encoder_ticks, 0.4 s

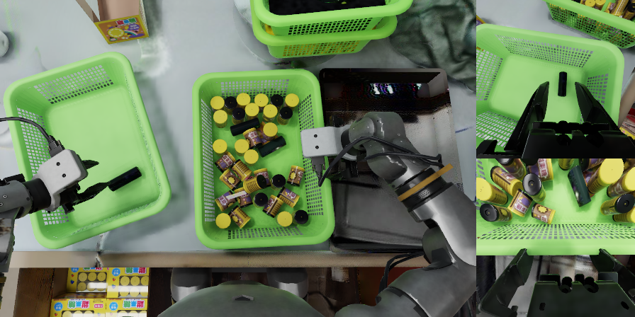R joints -60 -65 60 4 13 23 73, 287 -174 70, -2 21 -98, 100 5 -1, 82. L joints 24 88 24 -8 -43 19 -59, 238 259 117, 41 -51 -76, -83 -55 -7, 39. Camera 145 9 708, 21 -1 -98, 0 -100 1
1360,1310,2736,2095,2201,2310,2873,82,2318,3046,2317,1962,1559,2263,1371,39

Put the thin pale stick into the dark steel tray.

1356,1320,2735,2080,2202,2333,2866,82,2318,3046,2317,1962,1559,2263,1371,39
